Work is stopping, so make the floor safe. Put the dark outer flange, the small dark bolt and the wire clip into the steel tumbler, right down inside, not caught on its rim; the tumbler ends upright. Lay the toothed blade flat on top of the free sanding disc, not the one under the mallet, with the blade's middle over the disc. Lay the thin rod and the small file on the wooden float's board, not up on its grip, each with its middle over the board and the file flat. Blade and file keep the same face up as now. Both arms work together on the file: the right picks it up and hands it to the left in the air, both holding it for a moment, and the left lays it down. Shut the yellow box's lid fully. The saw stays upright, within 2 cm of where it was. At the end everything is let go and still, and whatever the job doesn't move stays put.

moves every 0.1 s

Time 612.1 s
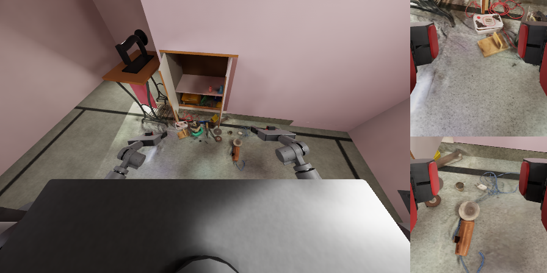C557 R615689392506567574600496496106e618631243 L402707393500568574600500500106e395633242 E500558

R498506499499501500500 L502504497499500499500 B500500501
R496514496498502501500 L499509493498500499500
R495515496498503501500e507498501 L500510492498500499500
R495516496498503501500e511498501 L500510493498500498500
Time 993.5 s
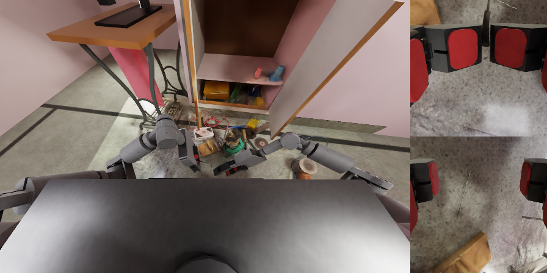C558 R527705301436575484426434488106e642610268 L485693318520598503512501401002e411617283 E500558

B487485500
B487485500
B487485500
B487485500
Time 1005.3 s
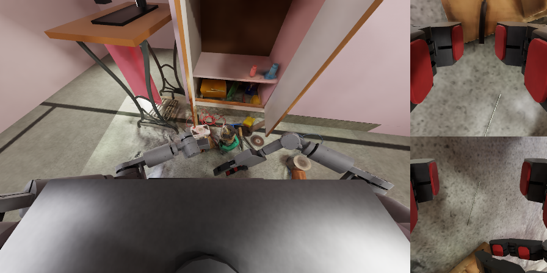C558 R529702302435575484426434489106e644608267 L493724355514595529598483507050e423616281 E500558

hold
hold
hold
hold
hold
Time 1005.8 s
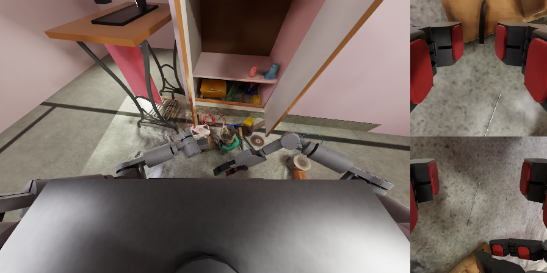C558 R529702302435575484426434489106e644608267 L493724355514595529598483507051e423616281 E500558

hold
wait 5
L500495498
L500489496
L501484492
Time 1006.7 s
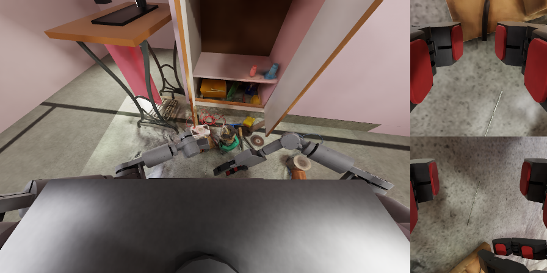C558 R529702302435575484426434489106e644608267 L492721353514595528598484507051e422616280 E500558

L501483488
L502483484500500500540
L501483483500500500540
L501486483500500500528
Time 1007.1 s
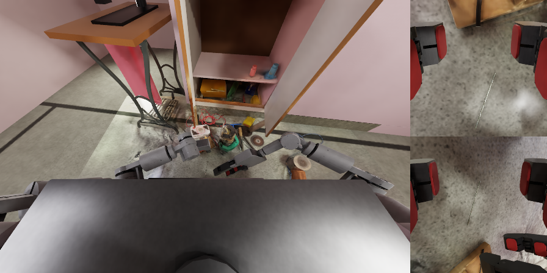C558 R529702302435575484426434489106e644608267 L493715348514595529598483507091e421618278 E500558

L502488484500500500516
L501494490500500500505
L500499497
hold
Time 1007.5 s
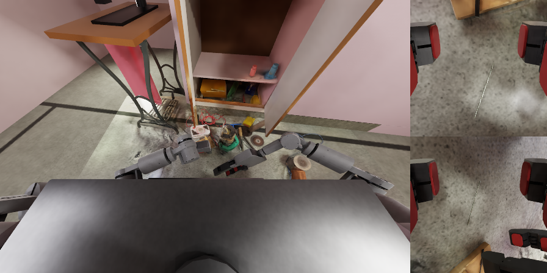C558 R529702302435575484426434489106e644608267 L493712343514595529598483507106e421620276 E500558

Le504500498
Le505500498
hold
hold
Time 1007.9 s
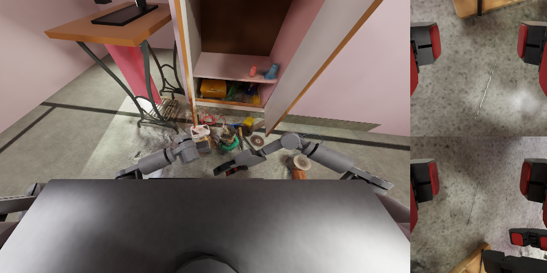C558 R529702302435575484426434489106e644608267 L493712343514595529598484507106e421620276 E500558

hold
B496497500
B492495500
B487492500
B484490500
B483489500
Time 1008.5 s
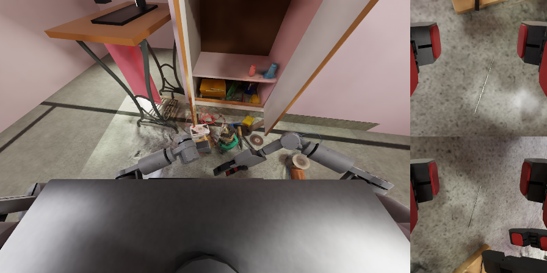C558 R529702301435575484426434489106e644608267 L492712343514595529598484507106e421620275 E500558

B483489500
B487492500
B491494500
B495497500
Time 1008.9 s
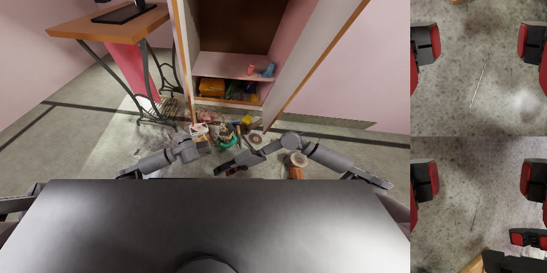C557 R529702303435575484426434489106e644607269 L493712345514595529598484508106e421620277 E500558

hold
hold
hold
L501502500499501500500e501498503
L501506498497504500500e497496508
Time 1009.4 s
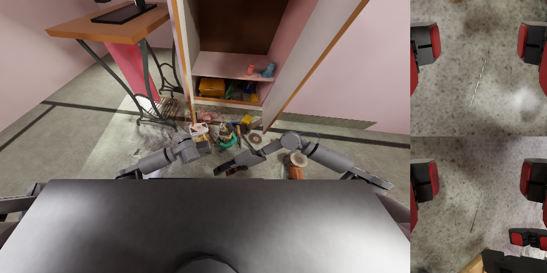C557 R529702303435575484426434489106e644607269 L493712344514595527598483506106e421619278 E500558

L502510496495507499500e492494513
L504513494493508497500e488491517
L503512496492509495500e484489521
L504507499492509493500e483486522
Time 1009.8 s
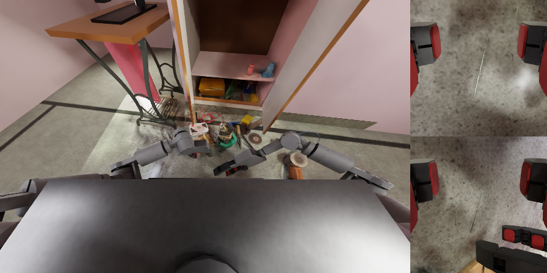C557 R529702303435575484426434489106e644607269 L495717342522596515598478495106e416615285 E500558

L505501504492507492500e482484524
L507494508493505491500e484482523
L509488513495504490500e483483520
L508486514497502490500e485485516
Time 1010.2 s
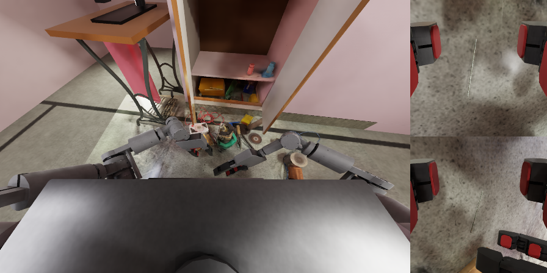C557 R529702303435575484426434489106e644607269 L498714346535593504593465490106e410609293 E500558

L507486513498500492500e488489512
L504490510499500495500e494492508
L502496504e498496503
hold
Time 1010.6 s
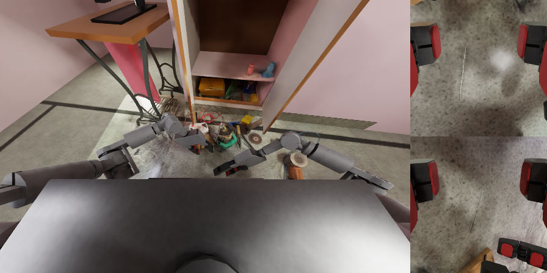C557 R529702303435575484426434489106e644607269 L499711349541591503591459491106e406606296 E500558

hold
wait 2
L504501498499500497500e496501499
L513504496498499489500e483506495
L518505498499497482500e468512490
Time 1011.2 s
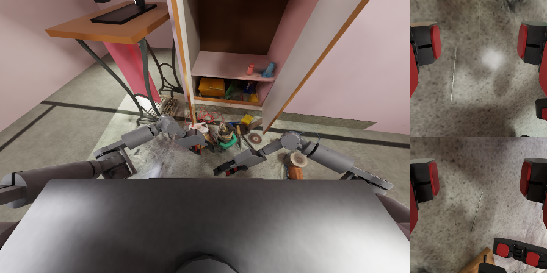C557 R529702303435575484426434489106e644607269 L503712349551586502586449492106e402607295 E500558

L515501506500493479500e461513487
L506497516501491481500e464510487
L497498514501493488500e475506490
L498498508501496495500e489503496
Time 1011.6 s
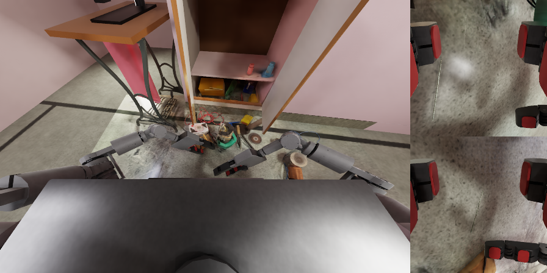C557 R529702303435575484426434489106e644607269 L504712353567573509574433499106e389611291 E500558

L498500502
hold
hold
hold
R489504502e493501506
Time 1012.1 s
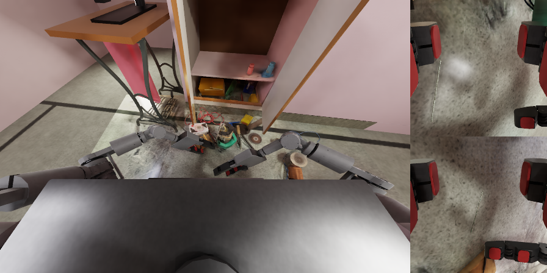C557 R529702303435575484426434489106e642608271 L504712353568573510573432499106e389611290 E500558

R462512505498503500500e477505517
R432520507498506500500e459507527
R416523507499506500500e447505532
R412519503501504500500e441502531
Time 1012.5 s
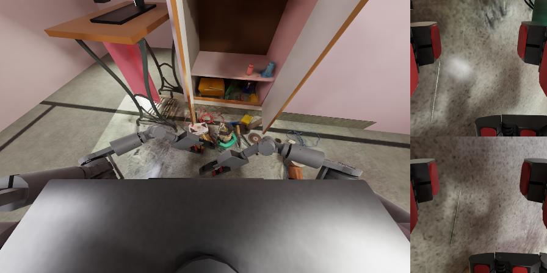C557 R501711306435575487425434496106e628609280 L504712353568573510573432499106e388611290 E500558

R425512499502502500500e447499524
R453505501502502501500e467497514
R479500500e487499505
R496500501
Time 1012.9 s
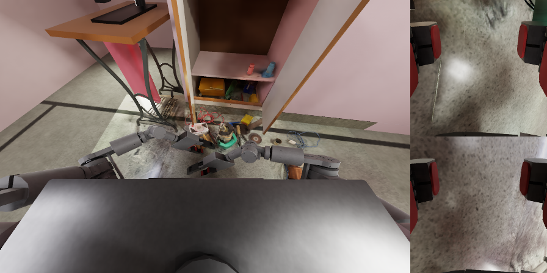C557 R483712307433574491426433496106e615609286 L504712353568573510573432499106e389611290 E500558

hold
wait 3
R501503500 L506502499
R502505500 L510503498
R503505501 L510503497
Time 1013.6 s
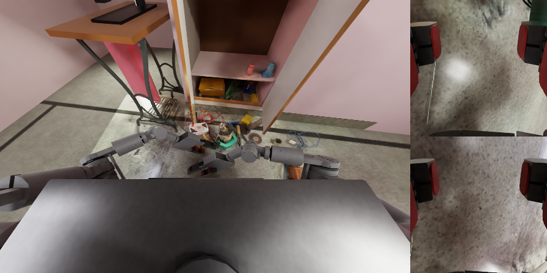C557 R485714307434574491426433496106e615609286 L507712353568573510573432499106e390612290 E500558

R502504501 L509503497
R502504501 L508503498e513506495
R502503500 L508502498e513507494
R502503500 L507502497
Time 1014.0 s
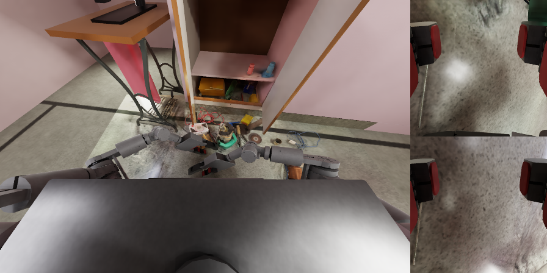C557 R486716307434575491425434496106e615610285 L510713352568573510573432499106e394614289 E500558

R501503500 L506502498
R501503501500499499500 L506502499
R501502501 L505502499
R501501500 L505501499
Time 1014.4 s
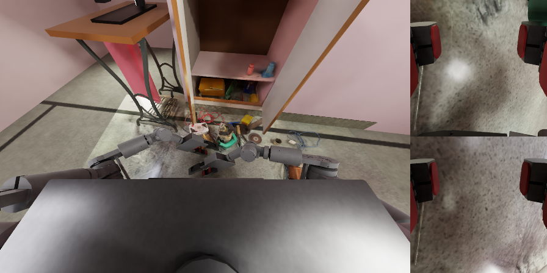C557 R486717308434575491425434496106e614610286 L512714351568573510573432499106e396614289 E500558

L503501499
R500501500 L502502499
R500501500 L501503499e507503497
R500501500 L501504498e507503497
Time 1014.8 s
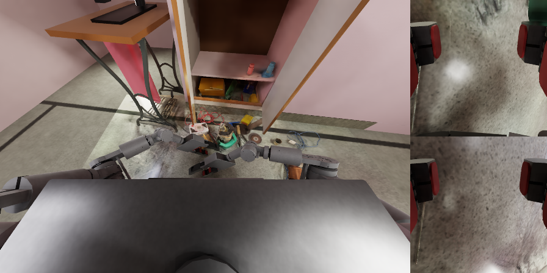C557 R486717308434575491425434496106e614610286 L513715351568573510573432499106e397614288 E500558

R500501500 L502504498
R500502500 L502504499500501501500
L501503499
L501502500
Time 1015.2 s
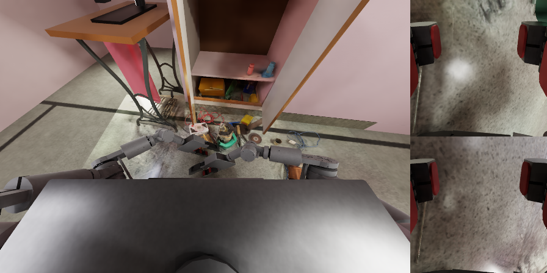C557 R486717308435575491425434496106e614610285 L513717350567573509574432499106e399615288 E500558

R500501500 L501502500
R500502500 L501502499
R500503500 L500502500
R500503500 L500503500
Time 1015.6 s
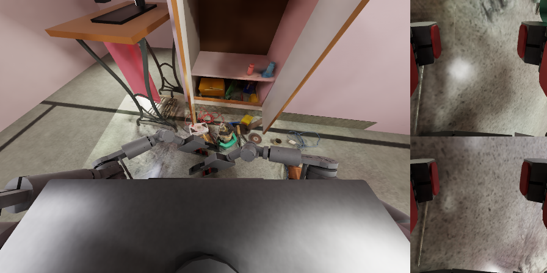C557 R487718308435575490425434496106e614610285 L513718350567573509574433499106e399615288 E500558

L500502500
hold
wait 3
R500501500 L500501500
hold
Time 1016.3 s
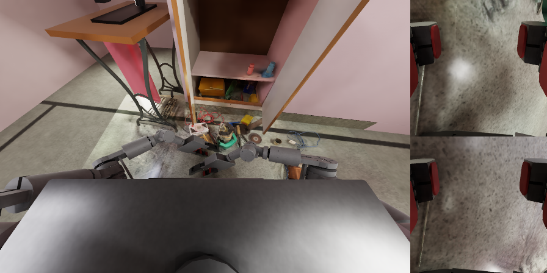C557 R487719308435575490425434496106e613610285 L513719350567573509574433499106e400615288 E500558

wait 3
R500501500
L500501500
hold
hold
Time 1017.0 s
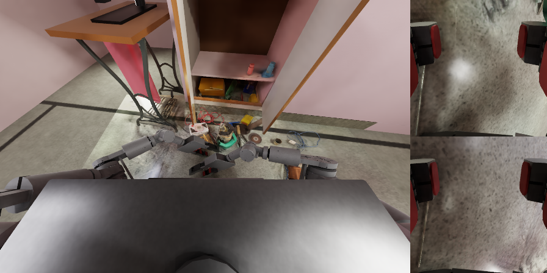C557 R487719308435575490425434496106e613610285 L513719350567573509574433499106e400615288 E500558

hold
hold
L500501500
L500502500
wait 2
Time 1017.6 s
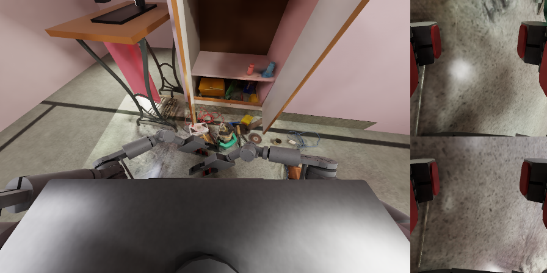C557 R486719308435575490425434496106e613610285 L514719350567573509574432499106e400615288 E500558

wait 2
R499500500
R498500500
R496500500
R496501500
hold
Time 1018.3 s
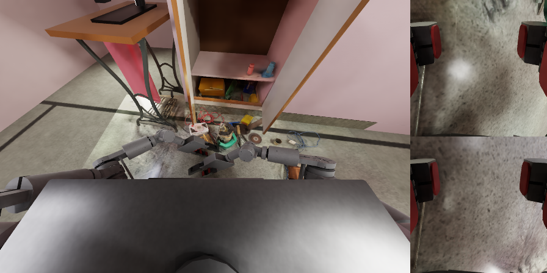C557 R485719308435575490425434496106e612610285 L514719350567573509574432499106e400615288 E500558

hold
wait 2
L500500497
L499501494
L498502493
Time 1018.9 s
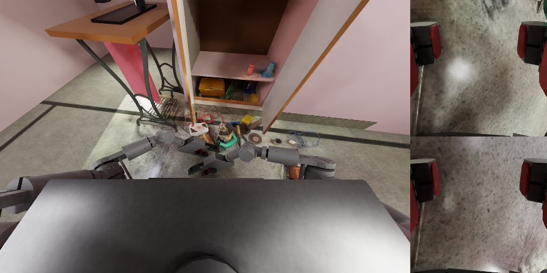C557 R485719308435575490425434496106e612610285 L514719349568573509574432498106e399615287 E500558

L498502493
L498502494
L498502494
L499501495
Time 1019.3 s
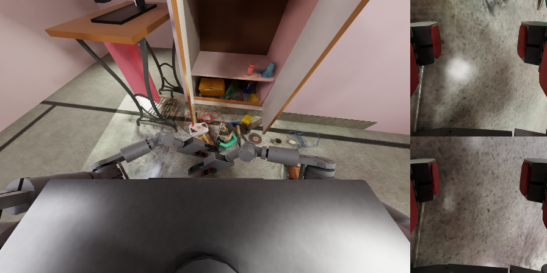C557 R485719308435575490425434496106e612610285 L513719347568573510573432498106e397617285 E500558

L498501495
L498501496
L498502496
L499501495e500505493
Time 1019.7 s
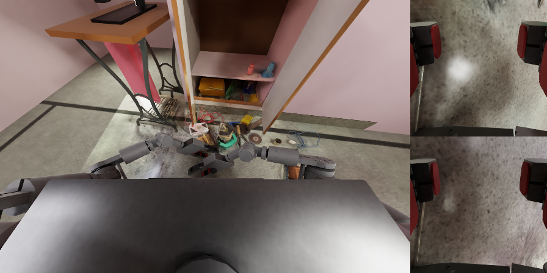C557 R485719307435575490425434496106e612610285 L513719346568573510573432497106e396618284 E500558

L499501495e500506492
R500499500 L499501496
L499500497
R500499500 L499499497
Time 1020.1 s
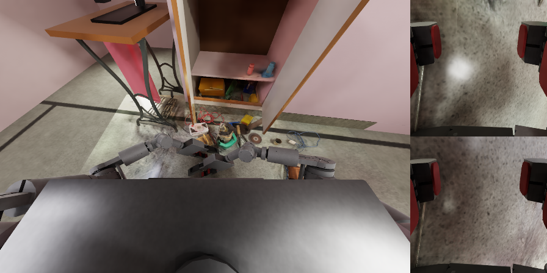C557 R485719306435575490425434496106e612610285 L513719345568573510573432498106e396619282 E500558

R500498500 L500499497
R500498500 L499500497
R500498501 L499499497
R500498500 L499498498
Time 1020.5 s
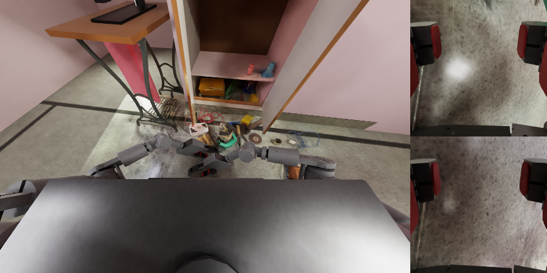C557 R484718306435575489425434496106e612610285 L513717344568573510573432497106e395619281 E500558

R500497500 L499499498
R500496501 L500498498
R500496501 L500497499
R500498501
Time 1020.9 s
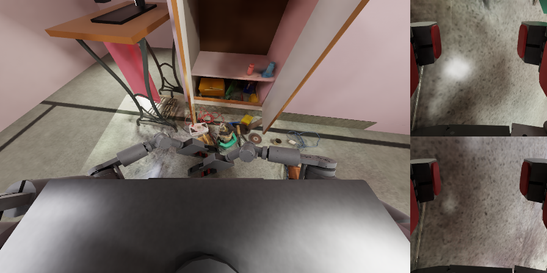C557 R485717306435575489425434496106e612610286 L513716344568573510573432497106e395620281 E500558

L499501499
L499502499
L499501498
L499501498
hold
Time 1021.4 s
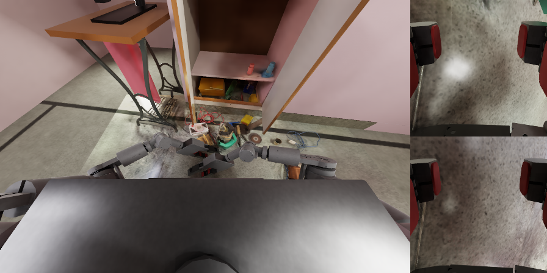C557 R485717306435575489425434497106e613610286 L513716344568573510573432497106e394619281 E500558

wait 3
R501498500 L498499500
R503496500 L496498500
R503495500 L494497500
R503495501 L494495500
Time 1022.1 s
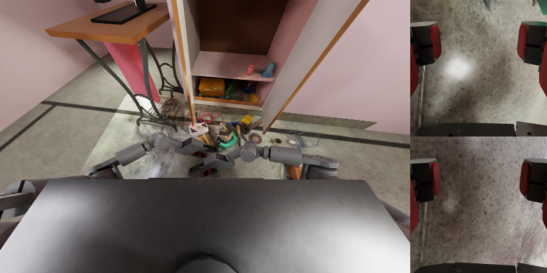C557 R485716306435575489425434496106e614609286 L511715344568573510573432497106e393619281 E500558

R503494501 L494494499
R503493501 L494494499
R503493500 L494494499
R503493500 L494495499
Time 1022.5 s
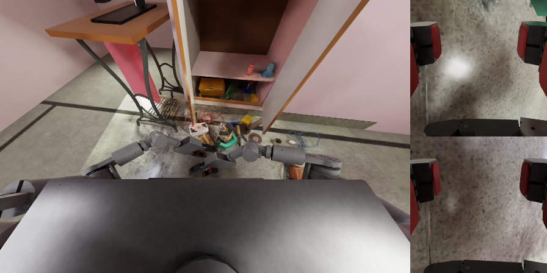C557 R487713306435575489425434496106e616608286 L509712345568573510573432497106e390619281 E500558

R503494501 L494496498
R504495501 L494496498
R502497501 L497498498
hold
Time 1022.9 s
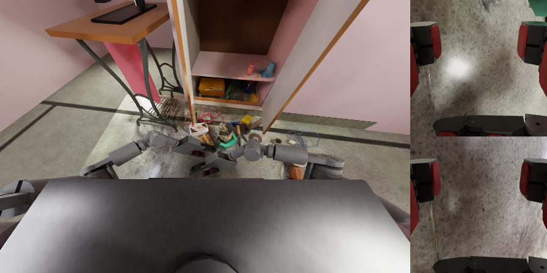C557 R488712306435575489425434497106e617608287 L507710345568573510573432497106e388619281 E500558

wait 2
B503502500
B507505500
B511508500
B514511500
B516513500
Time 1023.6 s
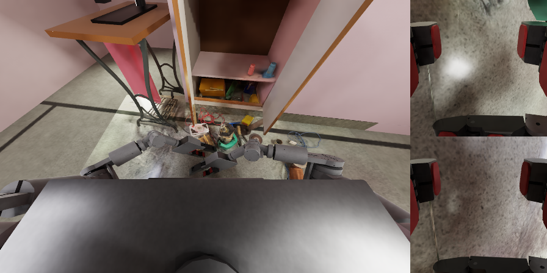C558 R489709305435575489425434497106e618605286 L508708344568573510573432497106e389617280 E500558

B516513500
B516513500
B516513500
B516513500
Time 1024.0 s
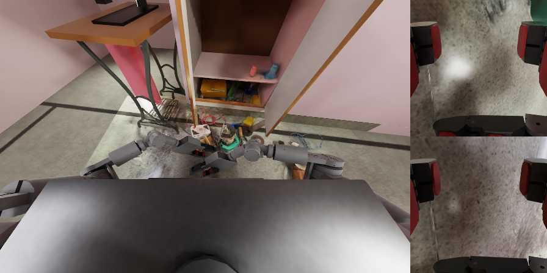C558 R488712304435575489425434497106e617608285 L507711343568573510573432497106e388619280 E500558

B516513500
B516513500
B516513500
B516512500
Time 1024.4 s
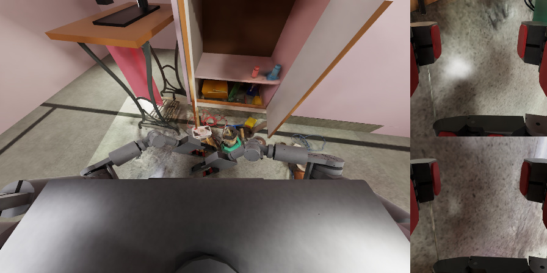C557 R483710306435575488425434495106e613607289 L502709345568573511573432498106e384618280 E500558

B516512500
B516512500
B515513500
B515513500
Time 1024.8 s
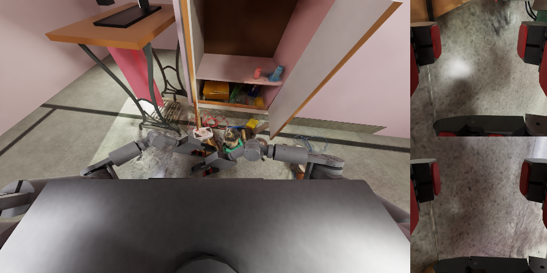C558 R488713301435575489425434497106e618609282 L508711340568573510573432497106e389620276 E500558

B516510500
B518507500
B519504500
B520502500
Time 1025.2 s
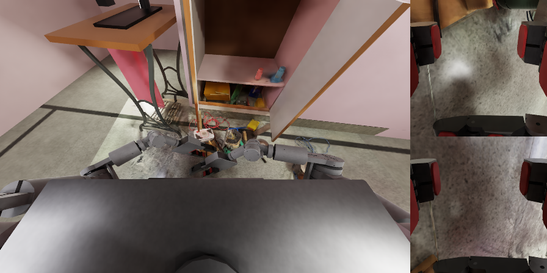C558 R493712305435575488425434496106e623608288 L512711344568573511573432498106e394620279 E500558

B520501500
B520501500
B520501500
B520501500
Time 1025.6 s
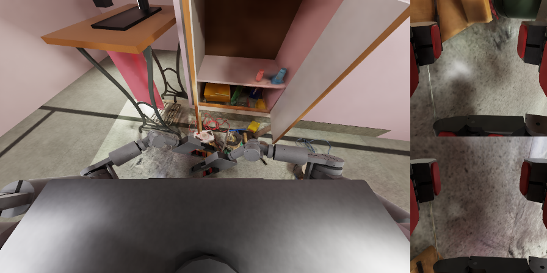C557 R489711311435575489425434496106e619607292 L508709349568573510573432497106e389618286 E500558

B520501500
B520501500
B520501500
B520501500
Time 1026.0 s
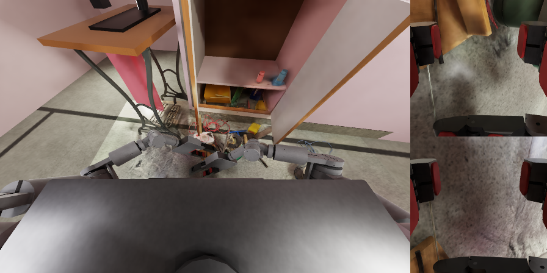C557 R483707310435575489425434496106e613604291 L502706349568573511573432498106e384615284 E500558

B520501500
B520501500
B519501500
B519501500
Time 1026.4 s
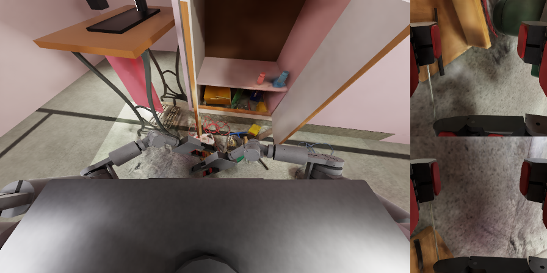C557 R490711305435575489425434496106e620607287 L509709344568573511573432498106e391618279 E500558

B519501500
B520501500
B520501500
B520501500
